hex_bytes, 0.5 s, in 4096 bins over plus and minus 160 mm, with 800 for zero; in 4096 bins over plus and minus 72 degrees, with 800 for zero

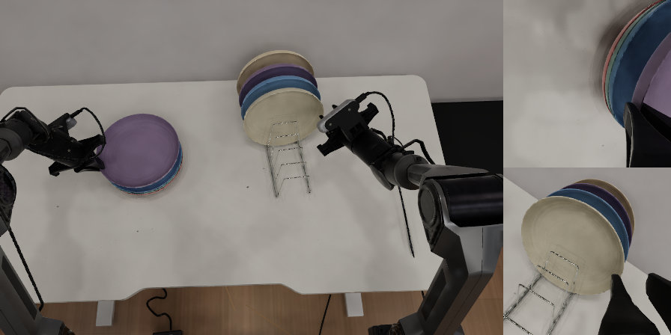R 168 804 483, -37 50 79, 78 -31 55, 29. L -369 906 410, 35 93 9, 85 -36 38, 3. Camera 994, -1 91 41, 100 1 0

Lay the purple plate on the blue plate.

7BB83F8B180182F7FAB2C8018027F9800800800FFF
